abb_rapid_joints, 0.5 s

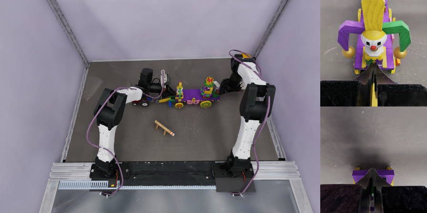R joints -5 123 103 -70 0 84, 415 -310 71, 0 0 -100, -100 -2 0, 0. L joints -25 123 77 18 61 25, 410 -33 88, 2 -97 -23, -100 -2 2, 0. Camera -162 12 954, 49 4 -87, 0 -100 -4
T_ROB_R: MoveAbsJ [-5.0,122.6,103.4,-70.1,0.0,84.0], vmax, fine, tool0;
T_ROB_R: g_MoveTo 0.0;
T_ROB_L: MoveAbsJ [-24.5,122.9,76.5,18.1,61.4,25.2], vmax, fine, tool0;
T_ROB_L: g_MoveTo 0.0;

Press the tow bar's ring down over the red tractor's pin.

T_ROB_R: MoveAbsJ [-6.4,122.4,105.7,-73.2,-0.4,82.2], vmax, fine, tool0;
T_ROB_L: MoveAbsJ [-23.0,121.8,75.5,14.5,62.6,28.5], vmax, fine, tool0;
